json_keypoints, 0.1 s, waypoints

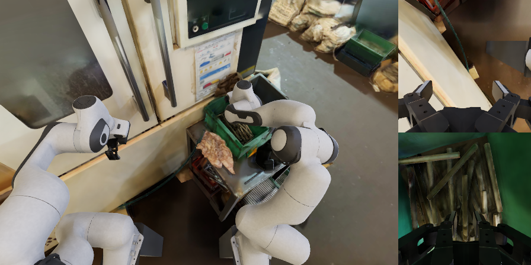R 652 -258 105, 9 -1 -100, 37 -93 5, 25. L 331 304 314, 2 -1 -100, -100 0 -2, 85. Camera -84 -48 1138, 53 0 -85, 2 -100 1
{"right": {"points": [642.0, -256.2, 224.6, 644.1, -237.2, 104.0, 660.8, -278.7, 106.1]}, "left": {"points": [329.0, 305.8, 434.2, 278.5, 304.1, 313.3, 383.4, 304.4, 315.0]}}

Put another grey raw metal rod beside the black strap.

{"right": {"points": [650.1, -254.8, 206.7, 653.0, -234.8, 86.3, 670.0, -276.4, 88.2]}}
